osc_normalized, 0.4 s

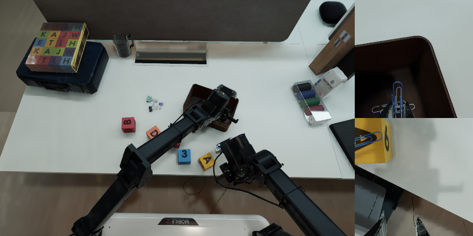R 229 -184 103, 17 9 -98, 47 -88 0, 27. L 480 -177 87, 51 -50 -69, -60 -79 13, 9. Camera 55 -1 895, 42 2 -91, 3 -100 0

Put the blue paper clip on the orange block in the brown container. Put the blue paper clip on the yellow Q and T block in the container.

[0.000, 0.000, 0.000, 0.000, 0.000, 0.000, 0.37, -0.023, 0.060, 0.157, -0.033, 0.059, 0.051, 0.48]
